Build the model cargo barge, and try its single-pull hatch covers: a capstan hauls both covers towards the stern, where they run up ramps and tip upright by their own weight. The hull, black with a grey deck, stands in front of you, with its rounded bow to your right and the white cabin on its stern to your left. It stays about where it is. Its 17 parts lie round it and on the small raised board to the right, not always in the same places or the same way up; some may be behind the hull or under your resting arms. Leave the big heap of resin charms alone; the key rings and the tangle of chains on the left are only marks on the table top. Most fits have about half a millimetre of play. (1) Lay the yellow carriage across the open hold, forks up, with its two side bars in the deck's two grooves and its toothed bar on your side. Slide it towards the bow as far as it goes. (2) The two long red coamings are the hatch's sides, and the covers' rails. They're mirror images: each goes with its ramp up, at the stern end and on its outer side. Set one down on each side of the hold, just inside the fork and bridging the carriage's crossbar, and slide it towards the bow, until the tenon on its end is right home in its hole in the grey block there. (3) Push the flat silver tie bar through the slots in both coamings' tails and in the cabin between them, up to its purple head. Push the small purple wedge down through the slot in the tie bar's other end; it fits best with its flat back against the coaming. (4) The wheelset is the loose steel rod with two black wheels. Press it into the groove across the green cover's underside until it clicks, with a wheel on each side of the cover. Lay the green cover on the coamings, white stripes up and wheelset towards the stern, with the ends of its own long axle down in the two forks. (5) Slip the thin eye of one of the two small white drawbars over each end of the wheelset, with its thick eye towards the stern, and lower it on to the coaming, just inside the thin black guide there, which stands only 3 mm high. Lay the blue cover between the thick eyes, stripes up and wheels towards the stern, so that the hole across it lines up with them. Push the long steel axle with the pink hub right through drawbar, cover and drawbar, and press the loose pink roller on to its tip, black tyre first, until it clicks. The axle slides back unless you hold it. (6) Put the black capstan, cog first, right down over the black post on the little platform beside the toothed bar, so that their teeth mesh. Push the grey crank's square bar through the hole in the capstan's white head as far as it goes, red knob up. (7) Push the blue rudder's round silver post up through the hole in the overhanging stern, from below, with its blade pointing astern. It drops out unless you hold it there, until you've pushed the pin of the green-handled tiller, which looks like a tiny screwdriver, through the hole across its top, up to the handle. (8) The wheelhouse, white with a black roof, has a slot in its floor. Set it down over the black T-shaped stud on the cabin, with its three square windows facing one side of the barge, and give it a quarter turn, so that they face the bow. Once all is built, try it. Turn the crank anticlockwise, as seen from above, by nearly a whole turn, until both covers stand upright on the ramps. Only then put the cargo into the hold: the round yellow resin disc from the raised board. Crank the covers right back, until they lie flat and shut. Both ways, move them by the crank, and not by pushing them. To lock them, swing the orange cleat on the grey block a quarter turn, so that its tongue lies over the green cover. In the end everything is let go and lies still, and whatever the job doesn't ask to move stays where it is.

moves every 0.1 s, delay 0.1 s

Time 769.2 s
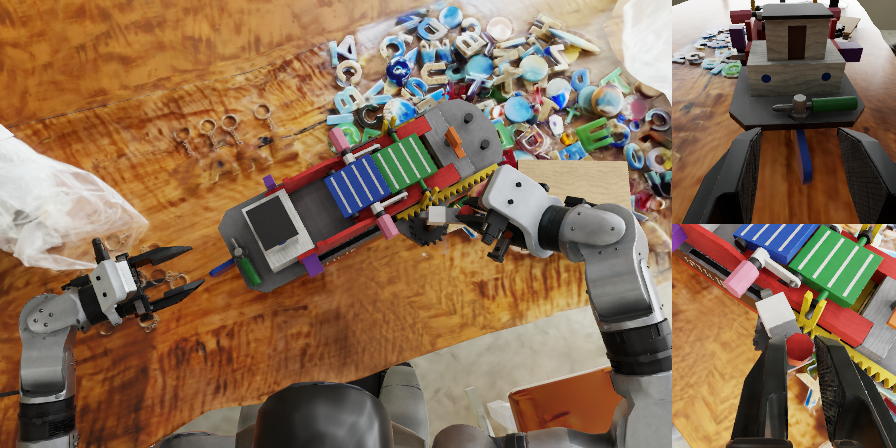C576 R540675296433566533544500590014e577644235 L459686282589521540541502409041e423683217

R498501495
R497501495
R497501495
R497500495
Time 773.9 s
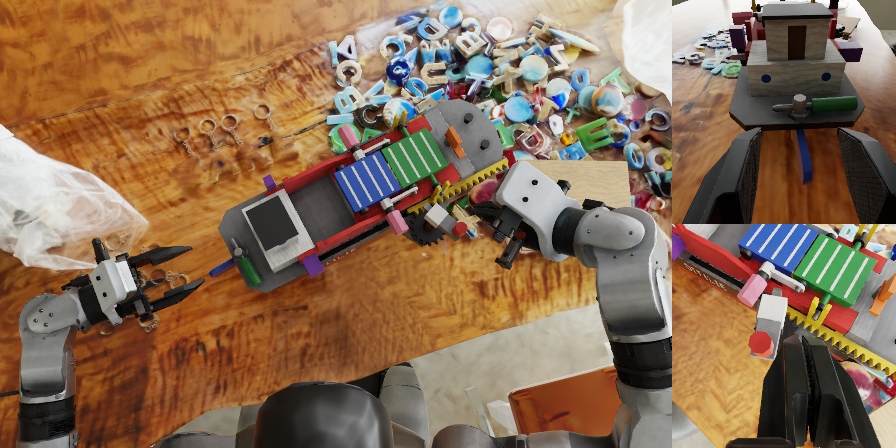C576 R543670296437568538552500586000e576642235 L459686282589521540541502409041e423683217

R504504517500505501500
R504504517501506501500
R504504517501506501500
R503504517501505500500
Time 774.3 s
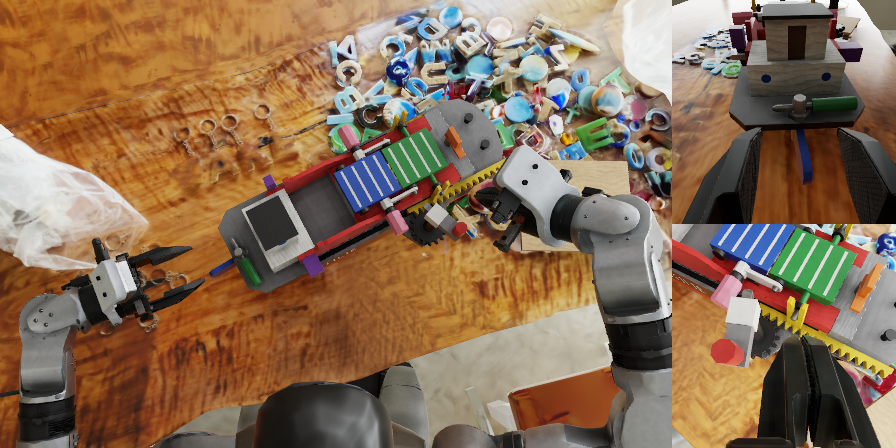C576 R545673301440569541557501582000e575642238 L459686282589521540541502409041e423683217

R504504517501505500500
R504502515501505501500
R503502515501505501500
R503501515501505501500
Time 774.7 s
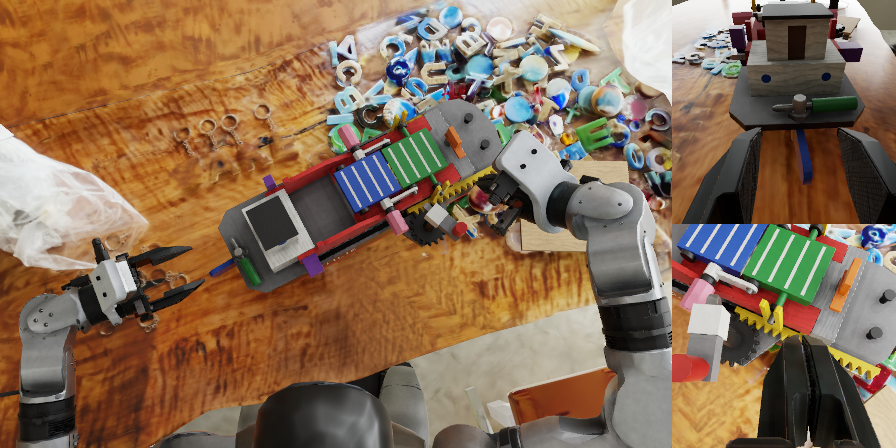C576 R546675306443570543561501579000e574642242 L459686282589521540541502409041e423683217

R503501515502504501500
R504501514502504501500
R503501512501504501500
R502500511501504501500
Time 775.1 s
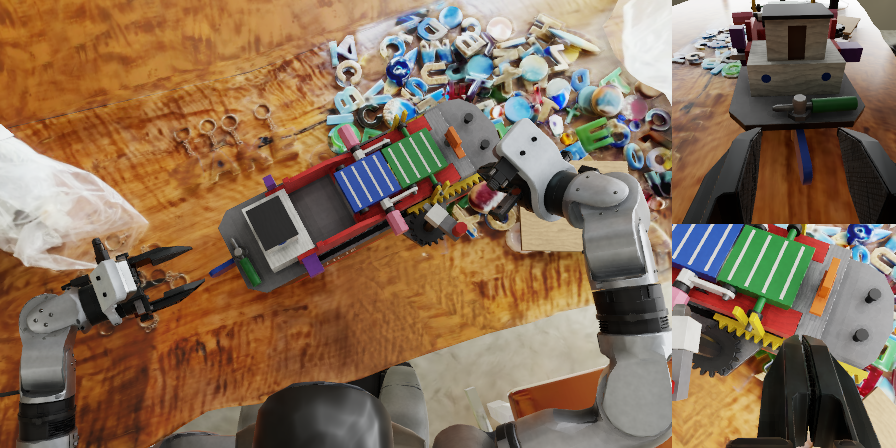C576 R547677311445570546565501576000e572642245 L459686282589521540541502409041e423683217

R502500511501503501500
R503500510501503500500
R502499509502503500500
R502498508502503501500e500505504
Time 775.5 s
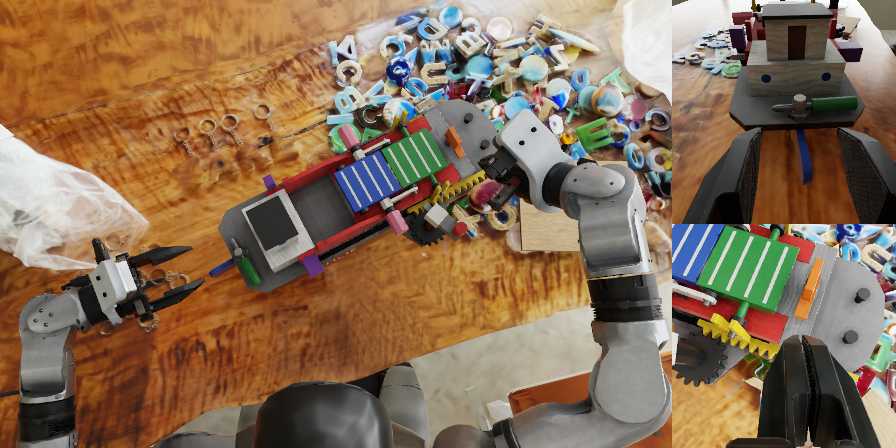C576 R548678313447571547567500574000e571642247 L459686282589521540541502409041e423683217

R502499508501503501500e500505504
R501496508502502501500
R500494508503502500500
R501496506
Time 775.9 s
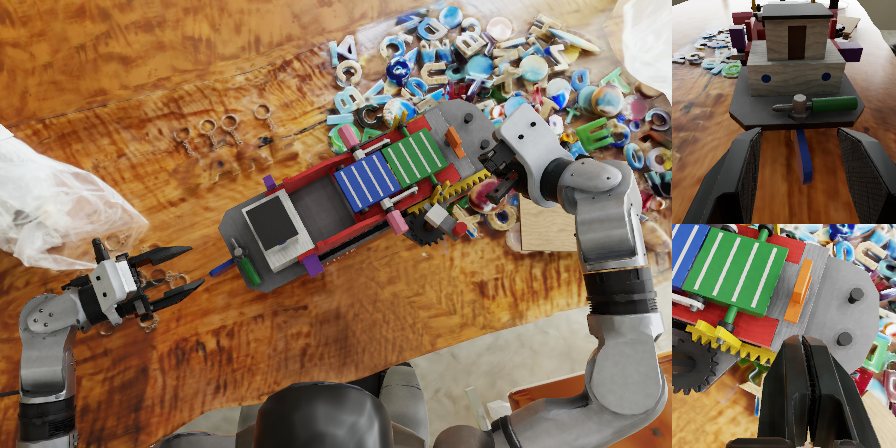C576 R548679315448571548569501572000e571643248 L459686282589521540541502409041e423683217

R502497506
R501497506502502501500
R501497507
R500497507
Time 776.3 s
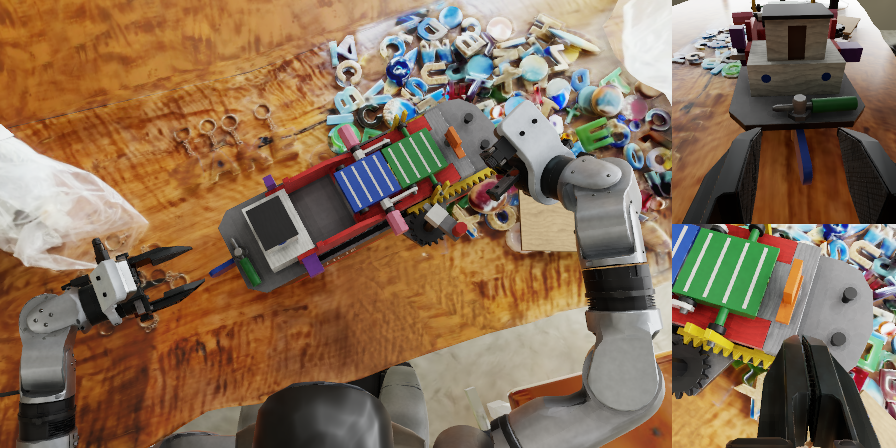C576 R549680317450571549570501571000e570644249 L459686282589521540541502409041e423683217

R501497507502502501500
R501497507
R501497507502502501500
R500496506
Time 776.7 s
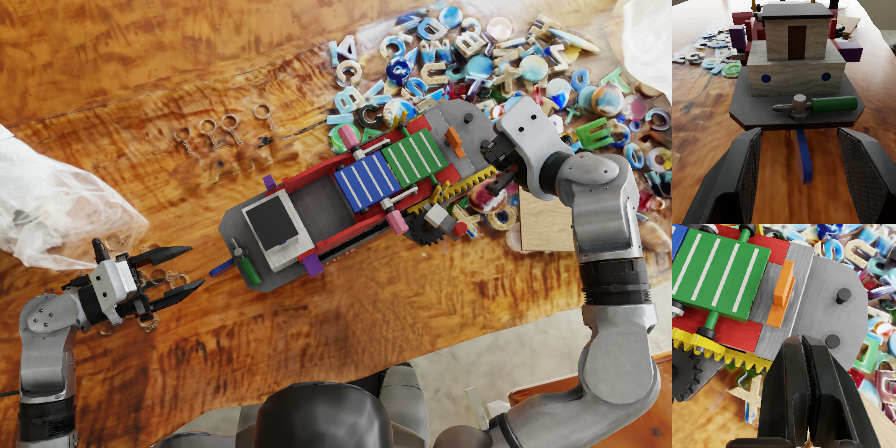C576 R549681318451571550571500570000e570644250 L459686282589521540541502409041e423683217

R500495504
R500495503
R499495503
R499495502
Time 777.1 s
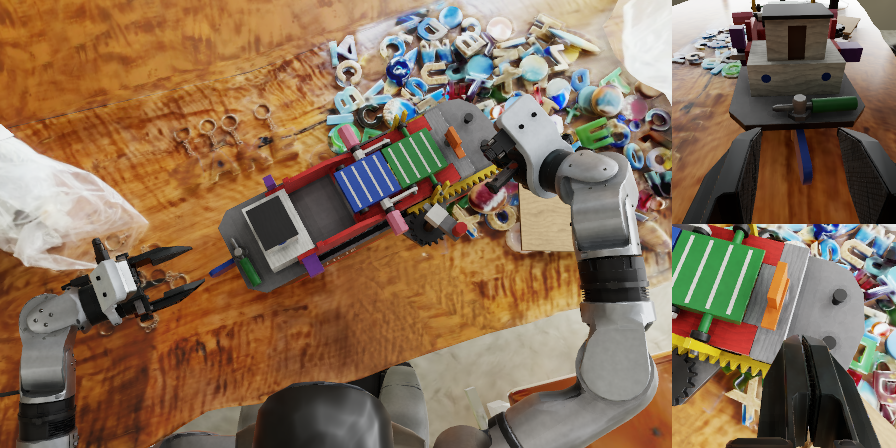C576 R550681319451571550572500570000e569644251 L459686282589521540541502409041e423683217

R499495502
R499495502
R499495502
R499495502
R499495502
R499495502
R499496502
R500497501
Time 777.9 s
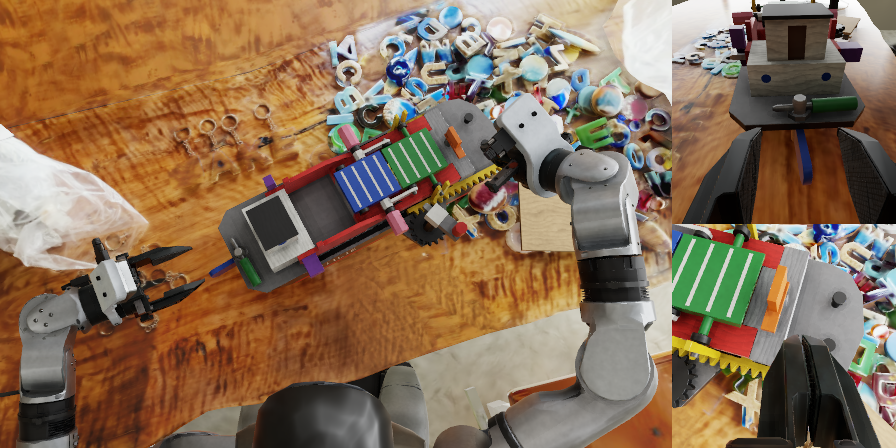C576 R549680319450570551572500570000e569644251 L459686282589521540541502409041e423683217

R500498501
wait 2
R499501501
R498503502
R497507503
